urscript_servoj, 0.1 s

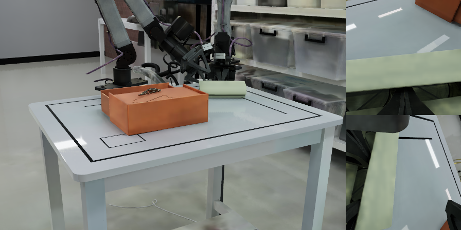R joints 50 70 14 14 30 -24, 245 -147 81, 80 18 -57, 56 -56 61, 89. L joints -56 121 39 56 -1 -1, 266 -78 36, 52 -73 -43, -81 -58 1, 0. Camera 1053 -1210 357, -64 71 -30, 74 67 0
servoj([0.8712, 1.2146, 0.2471, 0.2500, 0.5213, -0.4263]) # right
rq_move(2) # right
servoj([-0.9813, 2.1099, 0.6892, 0.9772, -0.0259, -0.0193]) # left
rq_move(255) # left

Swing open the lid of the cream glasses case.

servoj([0.8540, 1.1897, 0.2592, 0.2177, 0.5084, -0.4418]) # right
rq_move(0) # right
servoj([-0.9838, 2.1247, 0.6726, 0.9730, -0.0375, -0.0222]) # left
